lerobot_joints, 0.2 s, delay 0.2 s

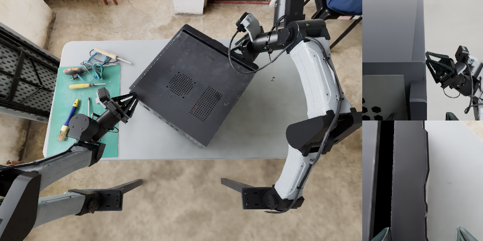R joints 6 134 136 -60 -31 -38, 551 -203 192, 41 55 -73, 80 -60 -1, 41. L joints -13 93 24 69 32 -90, 366 169 169, 71 -71 -1, 1 0 100, 30. Camera 134 4 711, 26 0 -97, -1 -100 0
{"right_j1.pos": 5.7, "right_j2.pos": 133.7, "right_j3.pos": 136.3, "right_j4.pos": -60.2, "right_j5.pos": -30.6, "right_j6.pos": -38.3, "right_grip.pos": 41, "left_j1.pos": -13.1, "left_j2.pos": 93.3, "left_j3.pos": 24.2, "left_j4.pos": 68.6, "left_j5.pos": 32.1, "left_j6.pos": -90.0, "left_grip.pos": 30}

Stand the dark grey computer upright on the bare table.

{"right_j1.pos": 6.1, "right_j2.pos": 133.4, "right_j3.pos": 133.2, "right_j4.pos": -59.6, "right_j5.pos": -29.6, "right_j6.pos": -39.1, "right_grip.pos": 42, "left_j1.pos": -13.8, "left_j2.pos": 93.4, "left_j3.pos": 24.2, "left_j4.pos": 68.3, "left_j5.pos": 30.6, "left_j6.pos": -89.9, "left_grip.pos": 30}
